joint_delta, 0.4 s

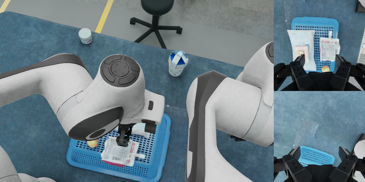R joints -13 -42 11 -157 8 115 16, 322 -256 301, 0 0 -100, -93 -36 0, 82. L joints -41 -36 -5 -157 -4 123 -1, 242 5 275, 1 -1 -100, -100 -6 0, 67. Camera 18 -76 1033, 40 10 -91, 24 -97 0

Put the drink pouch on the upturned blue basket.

L524442541498531436560518
